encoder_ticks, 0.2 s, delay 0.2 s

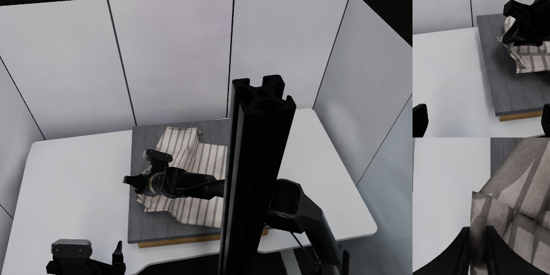R joints 63 122 -103 -24 38 87, 316 171 210, 52 46 -72, -3 -83 -55, 12. L joints 1 0 -30 -11 62 12, 111 269 285, 87 -16 -46, -19 -98 -2, 99. Camera -258 74 1049, 65 -11 -75, -17 -99 0
2763,3434,871,1780,2484,3033,12,2055,2048,1701,1918,2748,2186,99

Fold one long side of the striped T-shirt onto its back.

2818,3549,769,1694,2569,3064,0,2055,2048,1701,1918,2748,2186,99
